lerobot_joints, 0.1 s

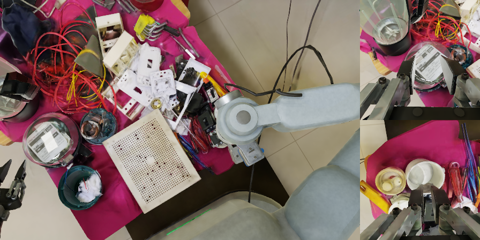R joints -1 18 -48 143 -19 19 -87, 215 -208 82, 0 1 -100, 3 100 1, 11. L joints 146 -21 -112 -135 -80 39 9, 395 266 243, 65 -41 -64, -53 -85 0, 33. Camera 194 -57 1060, 12 -7 -99, -50 -87 0
{"right_j1.pos": -1.5, "right_j2.pos": 17.6, "right_j3.pos": -47.8, "right_j4.pos": 142.5, "right_j5.pos": -19.1, "right_j6.pos": 18.8, "right_j7.pos": -87.3, "right_grip.pos": 11, "left_j1.pos": 146.0, "left_j2.pos": -21.4, "left_j3.pos": -111.7, "left_j4.pos": -135.3, "left_j5.pos": -80.3, "left_j6.pos": 39.1, "left_j7.pos": 9.4, "left_grip.pos": 32}

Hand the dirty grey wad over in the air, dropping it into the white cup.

{"right_j1.pos": -1.1, "right_j2.pos": 17.7, "right_j3.pos": -48.1, "right_j4.pos": 142.4, "right_j5.pos": -18.9, "right_j6.pos": 18.9, "right_j7.pos": -87.3, "right_grip.pos": 8, "left_j1.pos": 147.6, "left_j2.pos": -21.3, "left_j3.pos": -113.0, "left_j4.pos": -135.5, "left_j5.pos": -80.6, "left_j6.pos": 38.7, "left_j7.pos": 9.2, "left_grip.pos": 33}
